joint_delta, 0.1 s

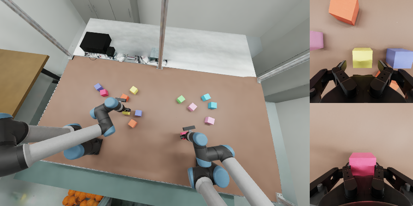R joints -163 -105 148 -133 -90 -3, 229 -321 90, 0 0 -100, 33 -94 0, 50. L joints -231 -84 129 -135 -90 -52, 371 288 90, 0 0 -100, 2 -100 0, 85. Camera 250 -34 959, 27 4 -96, 15 -99 0

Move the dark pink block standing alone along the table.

R500500499500499500460 L500497498502500499499
